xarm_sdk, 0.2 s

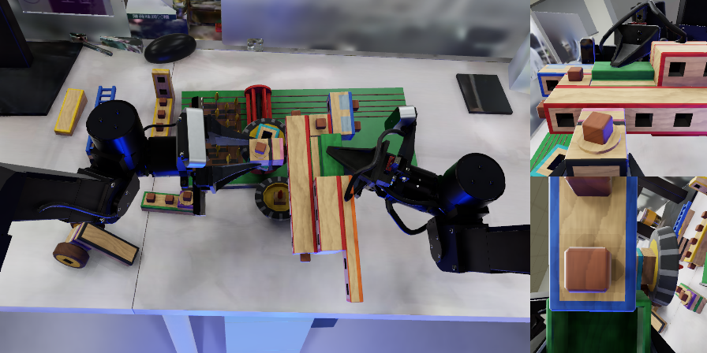R 391 -86 185, 26 96 10, 39 -1 -92, 52. L 391 27 181, 12 -99 5, -92 -13 -38, 31. Camera -10 8 700, 57 0 -82, 7 -100 5
right.set_servo_cartesian([391.3, -85.7, 185.3, -84.0, -22.4, -17.3])
right.set_gripper_position(501)
left.set_servo_cartesian([391.5, 26.5, 180.8, -83.2, -67.7, -179.2])
left.set_gripper_position(301)

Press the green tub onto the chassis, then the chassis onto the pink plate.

right.set_servo_cartesian([392.5, -86.1, 184.2, -84.1, -22.0, -17.3])
right.set_gripper_position(107)
left.set_servo_cartesian([391.7, 26.2, 179.7, -83.1, -67.2, -179.6])
left.set_gripper_position(0)
